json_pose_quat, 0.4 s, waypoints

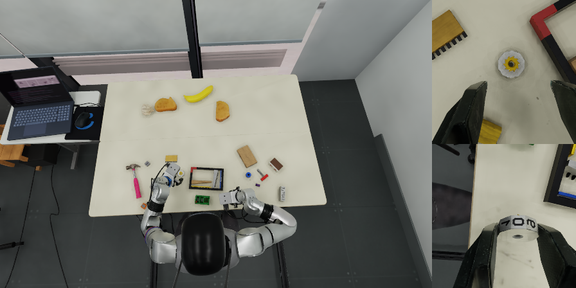R 175 -107 61, 5 38 -92, 99 8 9, 33. L 300 143 58, 40 -32 -86, -60 -80 2, 57. Camera 68 -35 1104, 35 -2 -94, -7 -100 0
{"right": {"position": [0.175, -0.107, 0.061], "rotation": [0.111, -0.658, -0.727, -0.164], "gripper": 0.033}, "left": {"position": [0.300, 0.143, 0.058], "rotation": [0.092, 0.916, -0.301, 0.248], "gripper": 0.057}}

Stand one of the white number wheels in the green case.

{"right": {"position": [0.180, -0.019, 0.074], "rotation": [0.264, -0.665, -0.625, -0.313], "gripper": 0.022}, "left": {"position": [0.300, 0.147, 0.054], "rotation": [0.084, 0.917, -0.301, 0.248], "gripper": 0.058}}
